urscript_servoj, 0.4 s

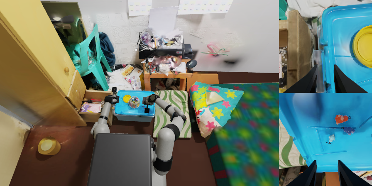R joints -45 24 -60 -71 -77 -31 -49, 533 -96 76, 35 -4 -94, 12 99 0, 32. L joints -12 17 -8 -88 22 58 3, 573 220 71, 56 -5 -83, -11 -99 -1, 24. Camera -166 -32 1327, 54 1 -84, 3 -100 0
servoj([-0.7863, 0.4155, -1.0400, -1.2475, -1.3420, -0.5373, -0.8608]) # right
rq_move(164) # right
servoj([-0.2098, 0.2906, -0.1401, -1.5397, 0.3826, 1.0081, 0.0547]) # left
rq_move(187) # left

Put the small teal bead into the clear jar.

servoj([-0.7587, 0.3457, -1.0353, -1.1517, -1.4223, -0.5452, -0.7987]) # right
rq_move(161) # right
servoj([-0.2058, 0.2939, -0.1423, -1.5487, 0.3841, 0.9950, 0.0461]) # left
